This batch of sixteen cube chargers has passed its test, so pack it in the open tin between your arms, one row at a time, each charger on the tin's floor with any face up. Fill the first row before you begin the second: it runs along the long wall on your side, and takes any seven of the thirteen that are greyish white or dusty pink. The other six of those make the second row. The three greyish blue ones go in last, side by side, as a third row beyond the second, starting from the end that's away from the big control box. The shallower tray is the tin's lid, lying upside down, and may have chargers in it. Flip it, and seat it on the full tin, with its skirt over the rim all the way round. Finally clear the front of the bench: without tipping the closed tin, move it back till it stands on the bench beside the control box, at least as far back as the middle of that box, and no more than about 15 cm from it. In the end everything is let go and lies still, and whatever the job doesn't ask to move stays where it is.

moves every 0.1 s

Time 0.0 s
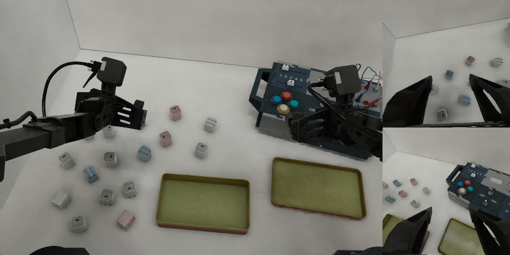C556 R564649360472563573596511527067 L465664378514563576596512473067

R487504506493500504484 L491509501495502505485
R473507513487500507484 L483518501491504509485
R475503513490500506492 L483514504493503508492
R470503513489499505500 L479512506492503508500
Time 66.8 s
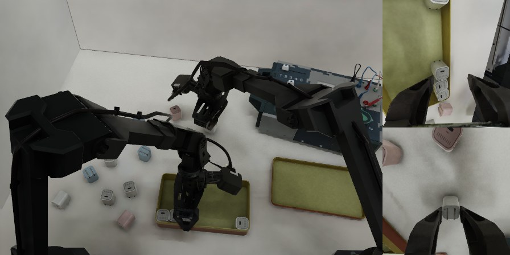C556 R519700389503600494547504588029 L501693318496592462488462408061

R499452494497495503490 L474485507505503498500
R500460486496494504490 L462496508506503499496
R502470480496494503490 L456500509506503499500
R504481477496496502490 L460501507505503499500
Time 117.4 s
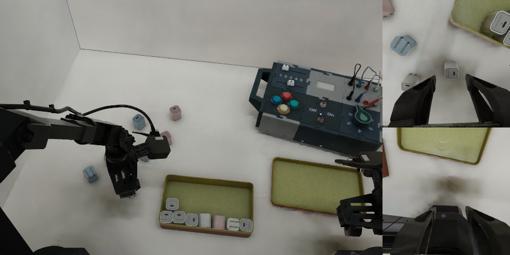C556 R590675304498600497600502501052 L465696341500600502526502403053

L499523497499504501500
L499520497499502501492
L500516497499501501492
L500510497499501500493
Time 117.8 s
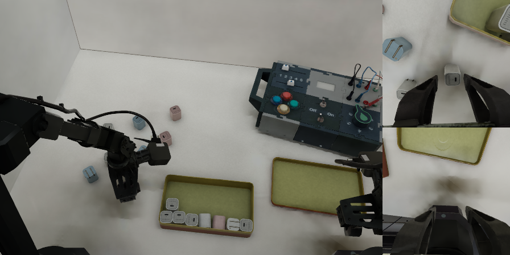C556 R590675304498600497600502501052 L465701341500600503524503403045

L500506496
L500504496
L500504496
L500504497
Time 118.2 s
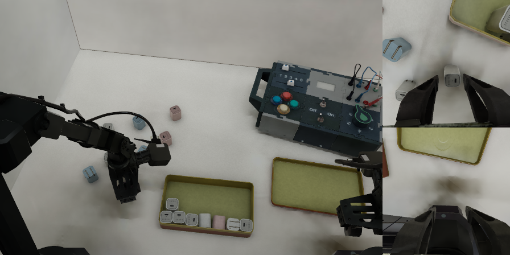C556 R590675304498600497600502501052 L465701341500600503524503403043

L500504497
L500502498
L500502498
hold
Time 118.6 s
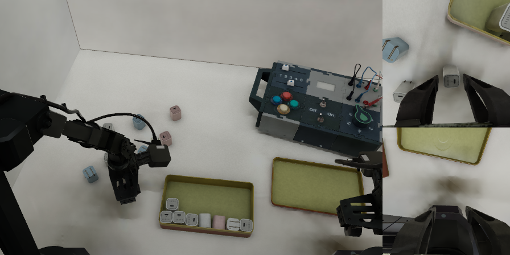C556 R590675304498600497600502501052 L465702340500600502524502403043

hold
hold
L500500499499500500495
L500500500500500500495
hold
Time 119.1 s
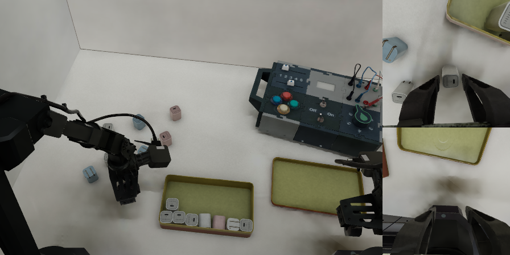C556 R590675304498600497600502501052 L465702340500600502523502403039

hold
hold
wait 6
L500500500500500500477
L500500500500500500477
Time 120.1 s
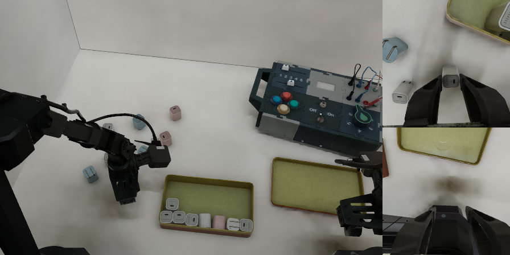C556 R590675304498600497600502501052 L465702340500600502523502403029

L500500500500500500487
L500500500500500500487
L500500500500500500487
L500499500
L500498500
L500486500
L500474500
L506465501496504500490
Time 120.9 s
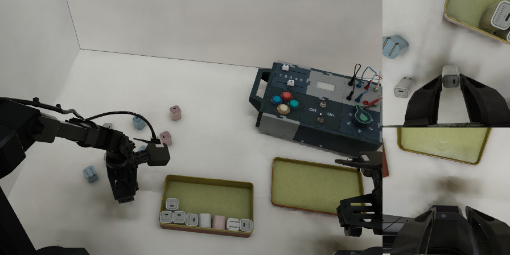C556 R590675304498600497600502501052 L464698339499600499523500403029

L511463501492508499490
L525470500490511498490
L536477497489511498490
L531486499493508498490
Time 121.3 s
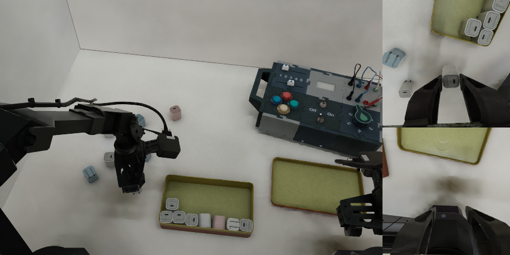C556 R590675304498600497600502501052 L471689337499599486513487402029

L532492497493508498490
L536495497493508498490
L539495495493508498490
L540497494493508498490
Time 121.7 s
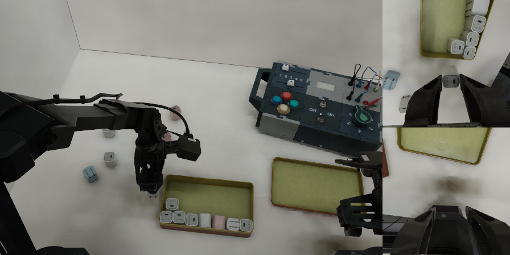C556 R590675304498600497600502501052 L482688335498597477504477403029

L536498495493507498490
L532498497494507498490
L528498498496506498490
L521497500498504498490
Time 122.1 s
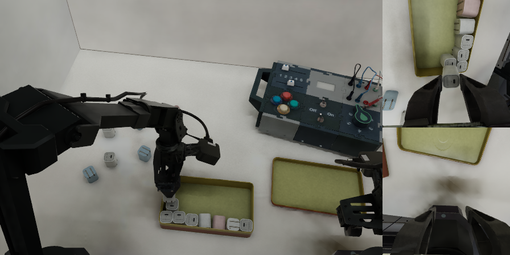C556 R590675304498600497600502501052 L491689333497595470498470405029

L518497500497504499490
L516497501497504499490
L516497501497505498490
L515496501497505498490
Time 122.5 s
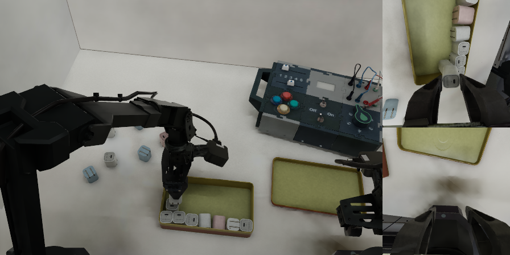C556 R590675304498600497600502501052 L495689332496594465495465406029

L515497501497504498490
L514496500497504498490
L514496500498504498490
L512496501499503498490
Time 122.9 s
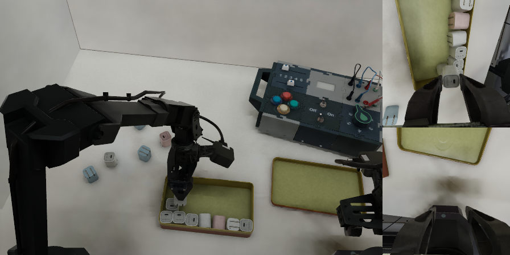C556 R590675304498600497600502501052 L498689331495592462492461408029

L509496502500502498490
L507496503
L506496503501502498490
L506496503501502498490
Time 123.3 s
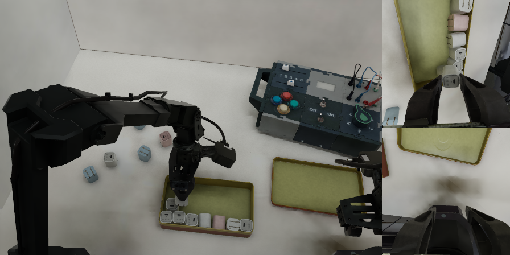C556 R590675304498600497600502501052 L498689331495592461491461408029

L506496503501502498490
L504496502
L503497501
L502498501
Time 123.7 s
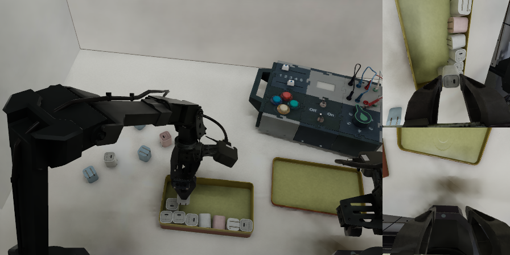C556 R590675304498600497600502501052 L499689332495592462489461408029

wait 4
L503504499
L505508498
L503517499
L501524500
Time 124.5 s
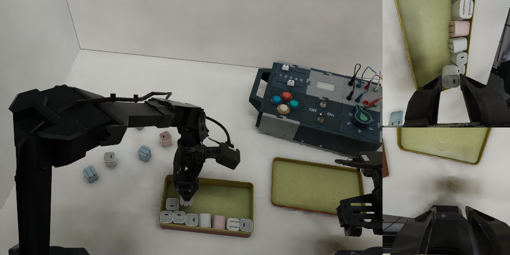C556 R590675304498600497600502501052 L501692331496593463489462408029

L498526500
L497525500
L493519500
L489513500
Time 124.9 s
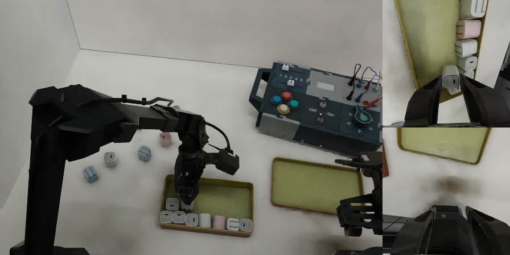C556 R590675304498600497600502501052 L501698332496593463487463408029

L491508499
L492507497
L493506496
L493506496
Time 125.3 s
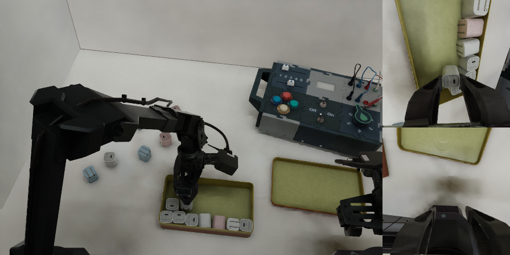C556 R590675304498600497600502501052 L501699332496593464487463408029

L493506497
L493507497
L493506497
L493506497
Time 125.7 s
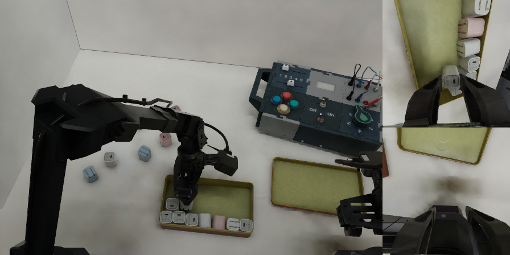C556 R590675304498600497600502501052 L501699332496593464487463408029

L494506497498499501514
L494505497498499501512
L495500495498499501509
L496495493
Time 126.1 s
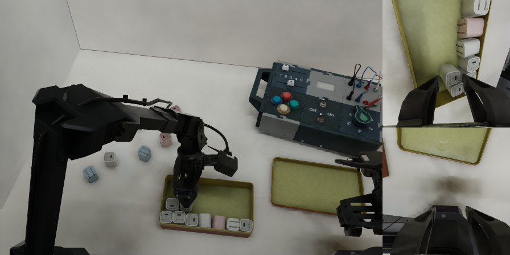C556 R590675304498600497600502501052 L501700332496593462487462408040

L497495487499499501507
L498495483500499501507
L498497484500499500510
L497498486500500500507
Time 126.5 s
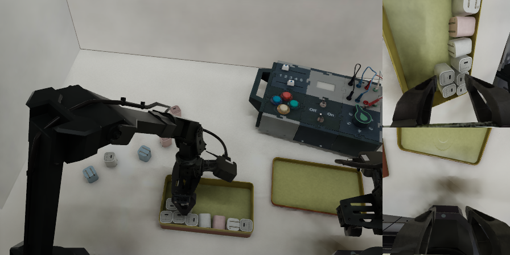C556 R590675304498600497600502501052 L500699327496592461488461409051

L496498493
L496498497
L497498500501500500509
L497498501501500500509
